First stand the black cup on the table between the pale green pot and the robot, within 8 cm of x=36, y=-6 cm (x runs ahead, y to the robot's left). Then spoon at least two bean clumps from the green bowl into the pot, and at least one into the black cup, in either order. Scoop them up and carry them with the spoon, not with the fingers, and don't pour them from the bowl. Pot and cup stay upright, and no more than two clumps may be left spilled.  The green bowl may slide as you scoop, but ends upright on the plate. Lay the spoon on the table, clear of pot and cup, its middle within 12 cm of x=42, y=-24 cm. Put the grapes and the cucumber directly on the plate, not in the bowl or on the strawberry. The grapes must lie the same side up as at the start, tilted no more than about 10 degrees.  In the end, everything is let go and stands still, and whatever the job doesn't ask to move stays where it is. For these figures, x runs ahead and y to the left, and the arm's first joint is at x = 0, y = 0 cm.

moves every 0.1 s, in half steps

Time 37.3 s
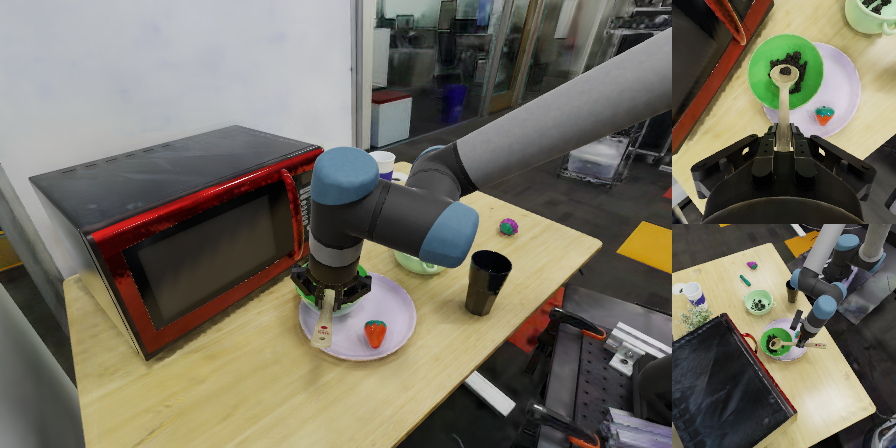C533 R495612356492596528599511490019

R474466468544516482490
R463442466535524481490
R457426465527528483490
R458426469523528484490
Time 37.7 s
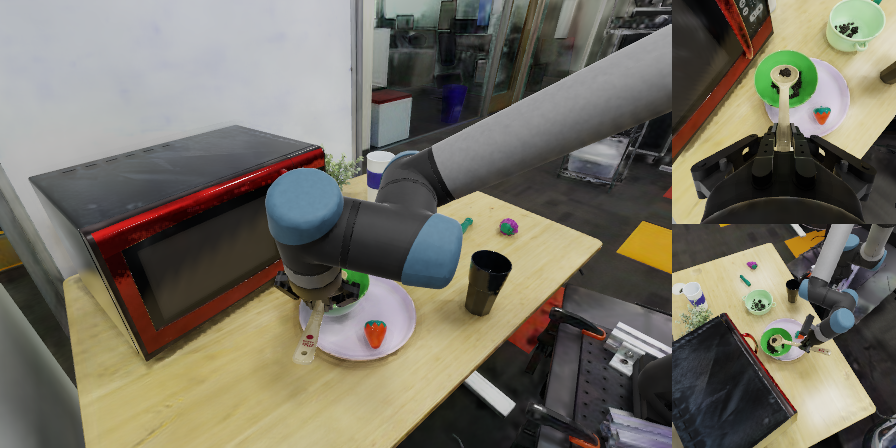C533 R491607352502590543598506483019

R463432472520526486490
R474450480514518489490
R483468487509512494490
R492482491504506497490
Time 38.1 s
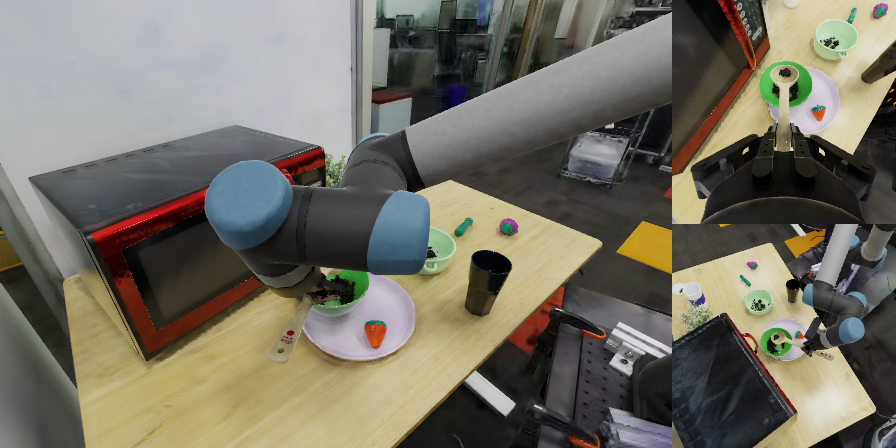C533 R487600350510587549597503475019

R497492496
hold
hold
hold
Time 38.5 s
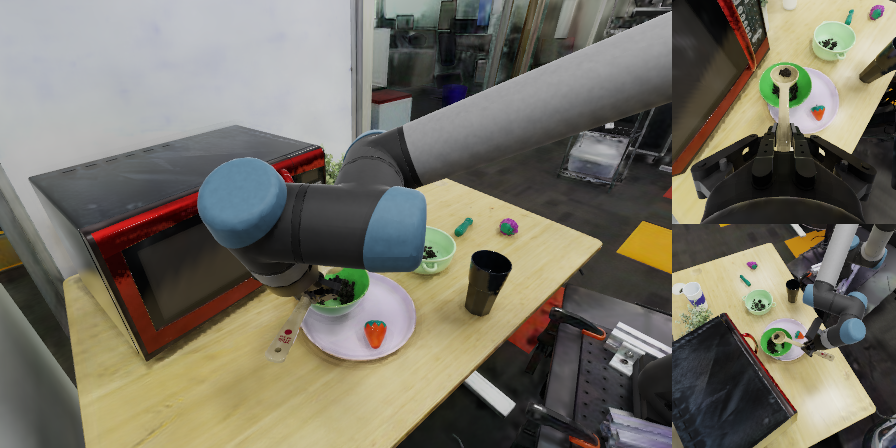C533 R487599350511587549596503474019

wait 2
R520494498500502500490
R542488497
R576478494498506500490
R604468493498510500490
